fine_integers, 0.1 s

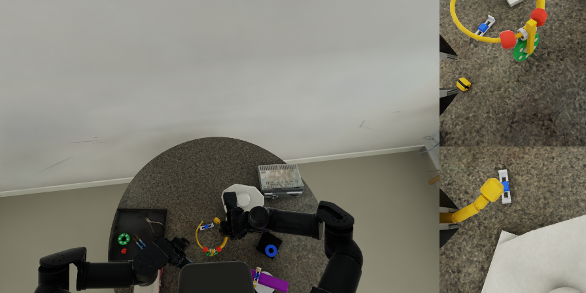R 348 -55 99, 5 17 -98, 10 -98 -16, 12. L 294 119 115, 24 -18 -95, -71 63 -30, 34. Camera 48 -6 1388, 48 -3 -88, -4 -100 1
34772,-5537,9911,-29707,-1472,-850,1205,29423,11905,11519,-12238,27004,-3982,3401

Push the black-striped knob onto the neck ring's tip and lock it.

34914,-5161,9914,-29308,-2428,-1169,0,30480,15318,10744,-10507,27541,-3120,3430
